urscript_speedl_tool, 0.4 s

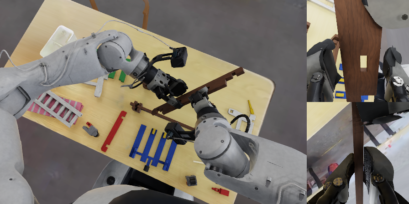R 137 614 171, 0 72 69, -61 -55 57, 11. L 86 652 170, 79 37 -49, -21 -58 -79, 57. Camera 920, 0 97 24, 100 0 0

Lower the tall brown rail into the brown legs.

speedl(in_tool([0.001, 0.000, 0.000, 0.00, 0.00, 0.00]), a=5) # right
rq_move(255) # right
speedl(in_tool([0.000, -0.001, -0.023, 0.00, 0.00, 0.00]), a=5) # left
rq_move(120) # left
